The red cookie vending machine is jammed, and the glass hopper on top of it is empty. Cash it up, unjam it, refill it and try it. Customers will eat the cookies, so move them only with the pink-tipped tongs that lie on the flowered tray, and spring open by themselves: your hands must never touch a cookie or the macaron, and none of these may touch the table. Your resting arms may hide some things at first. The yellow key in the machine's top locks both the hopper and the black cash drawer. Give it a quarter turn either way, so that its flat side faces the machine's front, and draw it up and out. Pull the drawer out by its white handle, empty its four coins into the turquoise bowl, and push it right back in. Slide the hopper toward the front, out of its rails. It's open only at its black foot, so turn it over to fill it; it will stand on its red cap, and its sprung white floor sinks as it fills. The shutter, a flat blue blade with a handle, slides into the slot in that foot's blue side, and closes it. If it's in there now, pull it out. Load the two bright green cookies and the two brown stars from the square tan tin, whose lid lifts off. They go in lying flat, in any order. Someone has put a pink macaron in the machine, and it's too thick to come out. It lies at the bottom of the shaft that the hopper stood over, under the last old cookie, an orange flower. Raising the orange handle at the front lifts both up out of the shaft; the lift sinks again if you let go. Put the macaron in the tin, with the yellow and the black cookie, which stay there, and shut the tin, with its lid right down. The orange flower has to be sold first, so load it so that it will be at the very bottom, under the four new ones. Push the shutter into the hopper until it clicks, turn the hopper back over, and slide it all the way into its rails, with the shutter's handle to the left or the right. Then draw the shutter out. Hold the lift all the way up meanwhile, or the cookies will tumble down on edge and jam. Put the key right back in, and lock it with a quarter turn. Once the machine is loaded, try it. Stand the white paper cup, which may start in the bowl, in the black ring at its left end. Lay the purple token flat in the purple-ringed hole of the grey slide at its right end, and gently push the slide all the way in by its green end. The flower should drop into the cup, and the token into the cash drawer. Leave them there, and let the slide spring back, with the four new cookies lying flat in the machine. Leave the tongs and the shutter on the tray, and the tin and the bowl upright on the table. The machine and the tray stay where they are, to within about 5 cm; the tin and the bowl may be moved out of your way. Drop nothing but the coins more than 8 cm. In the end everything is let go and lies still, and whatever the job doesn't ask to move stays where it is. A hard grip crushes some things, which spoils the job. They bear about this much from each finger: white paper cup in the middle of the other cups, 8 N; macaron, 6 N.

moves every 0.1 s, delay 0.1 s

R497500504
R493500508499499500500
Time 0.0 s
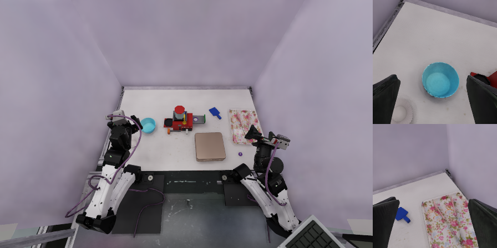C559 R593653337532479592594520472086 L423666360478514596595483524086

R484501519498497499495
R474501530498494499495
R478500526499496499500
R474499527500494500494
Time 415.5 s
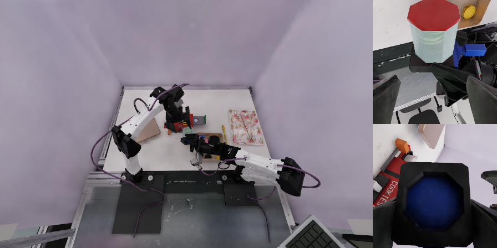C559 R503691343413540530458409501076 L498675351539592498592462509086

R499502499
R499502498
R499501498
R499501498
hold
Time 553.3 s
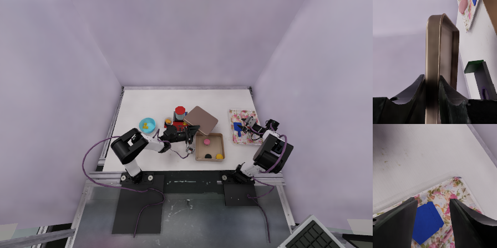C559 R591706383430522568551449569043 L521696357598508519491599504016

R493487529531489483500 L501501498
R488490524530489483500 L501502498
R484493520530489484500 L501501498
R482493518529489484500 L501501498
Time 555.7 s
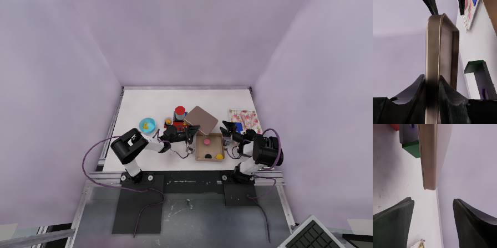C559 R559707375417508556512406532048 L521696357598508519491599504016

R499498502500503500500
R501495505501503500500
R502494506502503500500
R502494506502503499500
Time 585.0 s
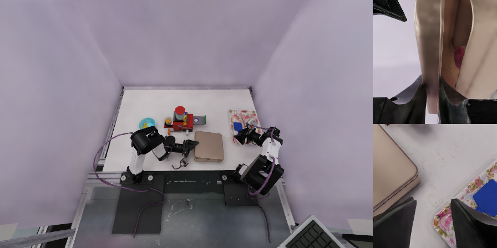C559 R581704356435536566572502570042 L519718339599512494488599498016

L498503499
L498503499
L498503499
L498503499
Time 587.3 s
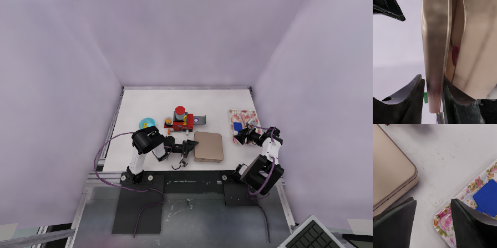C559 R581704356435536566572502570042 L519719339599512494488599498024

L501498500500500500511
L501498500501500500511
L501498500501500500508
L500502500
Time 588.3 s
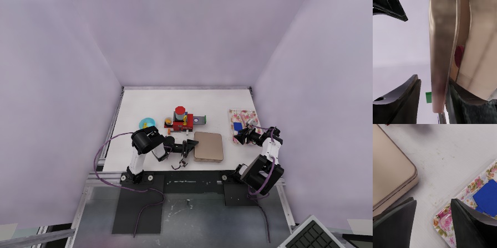C559 R581704356435536566572502570042 L518718339599511494488599498034

L482496499
L482493499
L480490498502502499508
L480487498502502499508
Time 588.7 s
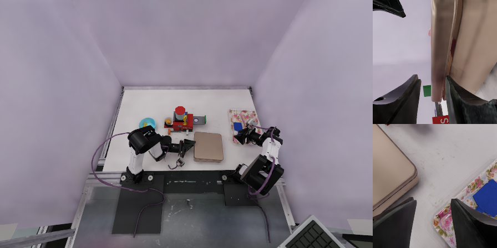C559 R581704356435536566572502570042 L512718340599513494487599496035

L483487497503502498506
L486488497503502498507
L488492496502502499507
L488493497502502500506
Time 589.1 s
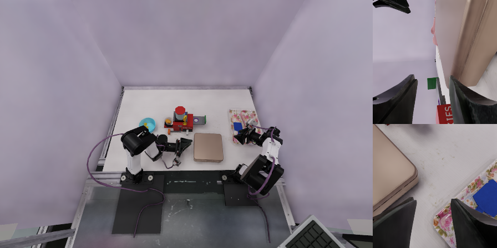C559 R581704356435536566572502570042 L507715340599512494488599496047

L489492498502502499500
L490493498503502499500
L491496499502501500500
L490498499
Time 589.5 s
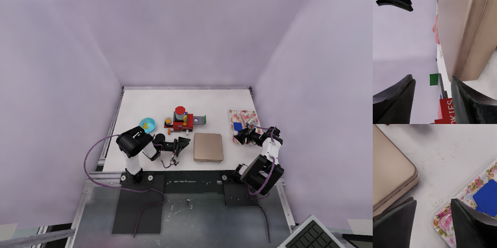C559 R581704356435536566572502570042 L504714340599512494488599496048

L493496499
L495497499
L498499498
L498499498
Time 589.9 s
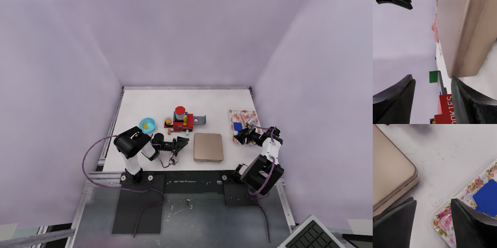C559 R581704356435536566572502570042 L503713340599512494488599497048

L498498498
L498498498
L498498498
L499498499
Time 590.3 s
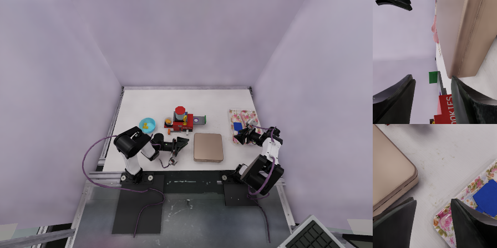C559 R581704356435536566572502570042 L503714340599512494487599497048

L500497500
L500498500
L500498500
hold
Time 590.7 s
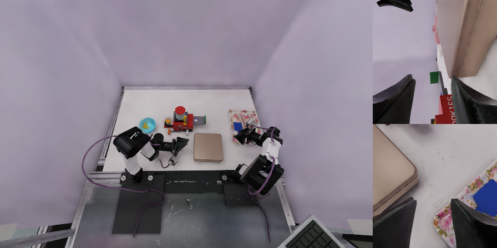C559 R581704356435536566572502570042 L503713340599512493488599498048

hold
L497491500
L493484499499500499500
L489477501496498499500
L488478502493497499500
L488484505485494498500
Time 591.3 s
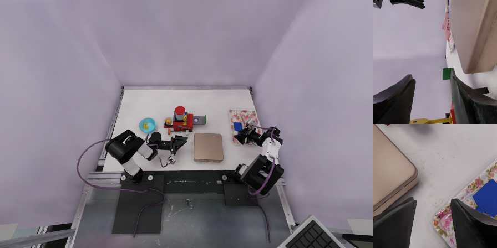C559 R581704356435536566572502570042 L500703341600507496493600503048

L489488508479492498500
L492491511474489496500
L494489515472486493500
L495491518470484492500
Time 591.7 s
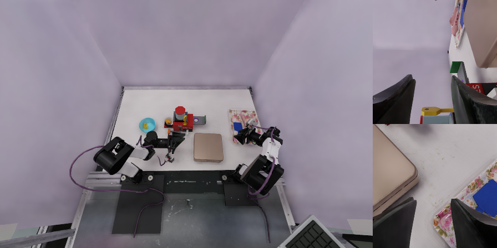C559 R581704356435536566572502570042 L498696342600502501498599490048

L495491519470483490500
L496489520472482489496
L497488518473482488500
L497490518473482487495
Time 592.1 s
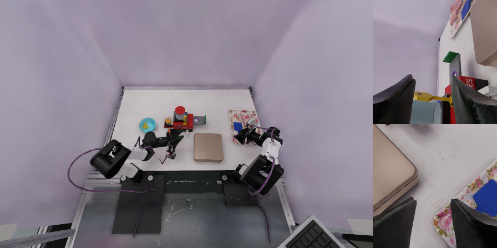C559 R581704356435536566572502570042 L497693346599496516509594466045

L496492519473482487500
L496494520474481487500
L496494520474481487500
L496494519474481487495
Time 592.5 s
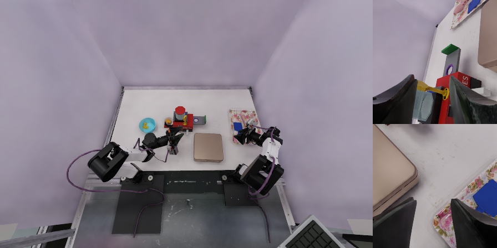C559 R581704356435536566572502570042 L496690350595492531524583450043

L496494520474481487495
L496494521474481487495
L497493522474481486500
L498492523474481486500
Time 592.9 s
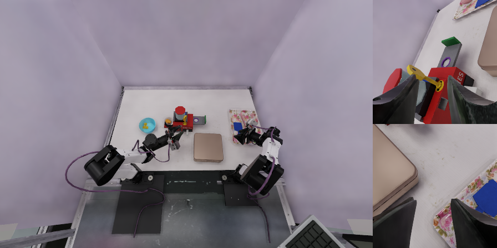C559 R581704356435536566572502570042 L495689354588492547540568438038

L498492522474481486500
L498492521475481486500
L498492520475481486500
L498494519475481486494
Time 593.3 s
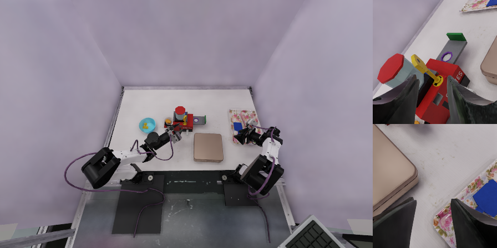C559 R581704356435536566572502570042 L495687359579495562556549433038

L498496519475481486494
L498498518476482486494
L497499517476482486500
L498500515478483487500
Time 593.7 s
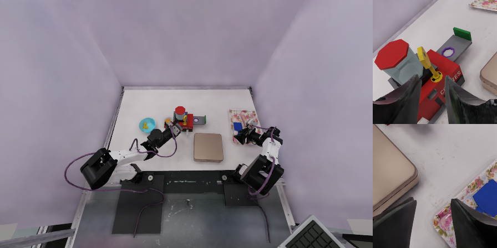C559 R581704356435536566572502570042 L494686364568502573570528434031

L500501514480484487500
L501501511483486489500
L502502511485487490500
L502503512486488491500
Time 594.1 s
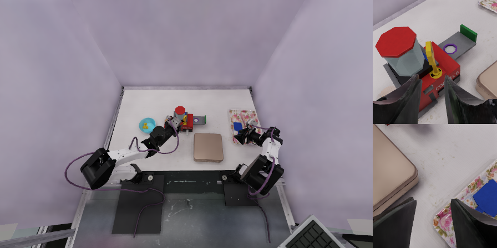C559 R581704356435536566572502570042 L493687367559509580580511441031

L504501511489491492500
L505498509492493493500
L505496507495495495500
L504495507497496496500
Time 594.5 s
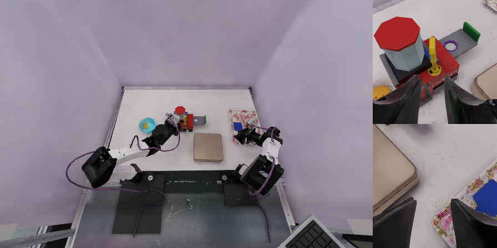C559 R581704356435536566572502570042 L493688368555514582583502444031

L504494506499496497500
L504494506500496497500
L504493506500497497500
L505494505500498497500
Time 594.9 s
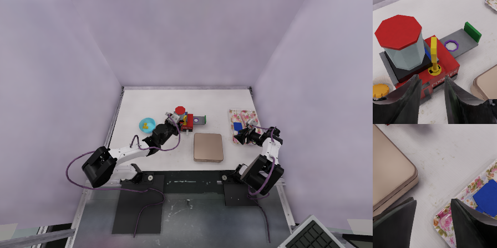C559 R581704356435536566572502570042 L493688369553514584584501446031

L504494503
L503496501
L502498500
L501498500
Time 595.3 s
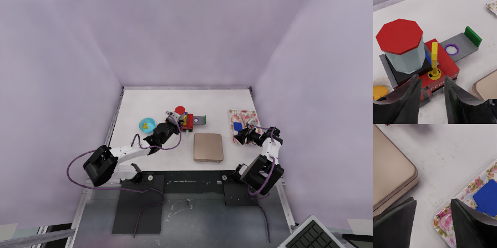C559 R581704356435536566572502570042 L493687370552514584585499447031

L501498500
L501498500
L501498500
L501498500
L501498500
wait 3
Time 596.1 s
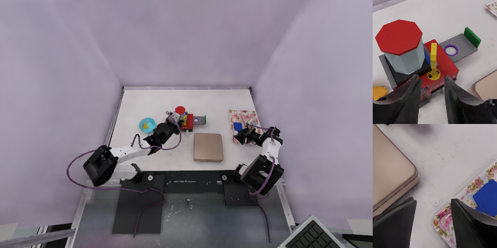C559 R581704356435536566572502570042 L494687370552513584585499447031

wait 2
L503501503501501500494
L505502506501501499494
L509508512501502500492
L511511515
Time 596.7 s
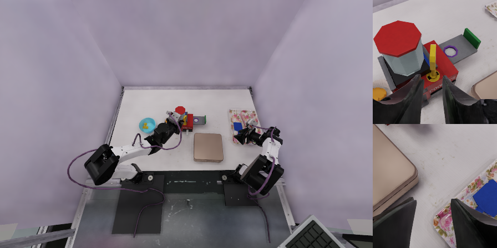C559 R581704356435536566572502570042 L495688371553513584585499447025

L509508514502502499500
L507506513502502499500
L504501514
L503500514
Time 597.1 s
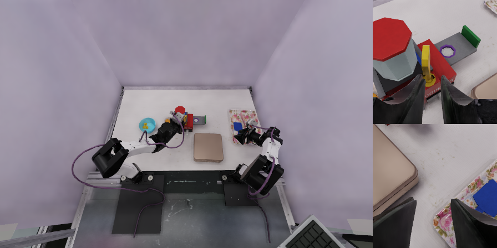C559 R581704356435536566572502570042 L499692374555513583584498445022

L503501513501500500500
L503501511
L502500511
L501501511
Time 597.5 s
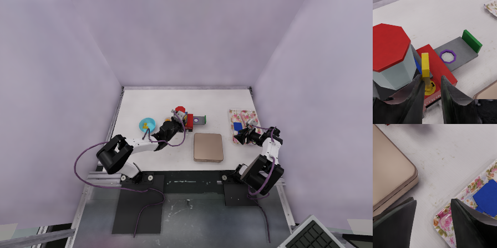C559 R581704356435536566572502570042 L501693377555513583584498445022

L500503510
L499503510
L498502507
L497500506
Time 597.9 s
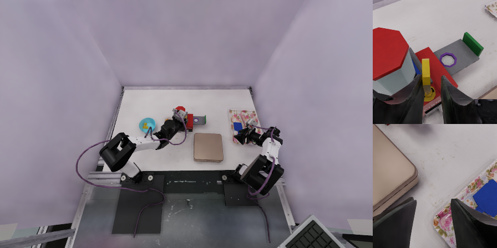C559 R581704356435536566572502570042 L502694379555513583584498445022

L496500504501500501492
L496500504501500501492
L496500504500500501494
L498500503
